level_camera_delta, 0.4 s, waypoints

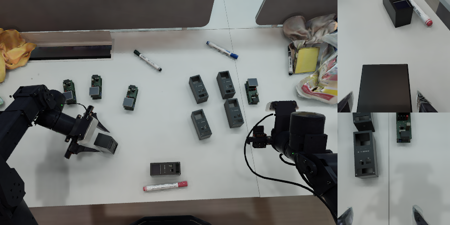R 291 615 195, -2 82 57, 100 0 4, 57. L -209 683 180, 77 60 -24, -31 1 -95, 63. Camera 756, 1 93 38, 100 -1 0

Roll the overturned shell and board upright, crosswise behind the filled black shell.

R500500500500500500501 L508495498516500550501
